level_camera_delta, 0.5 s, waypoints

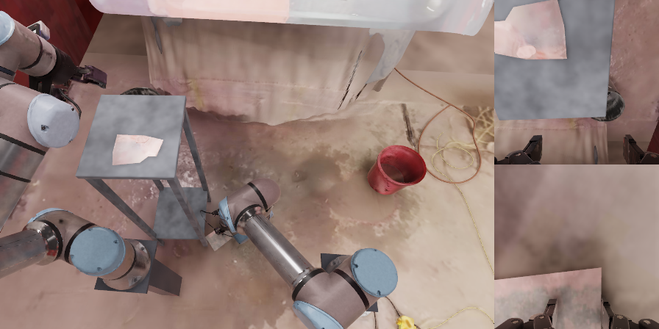R -105 1633 451, -6 100 -3, 89 7 45, 50. L -411 572 543, 1 89 46, -100 -1 6, 88. Camera 1645, 0 88 47, 100 -1 0

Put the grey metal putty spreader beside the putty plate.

R494498498500501501499 L500500500500500500501
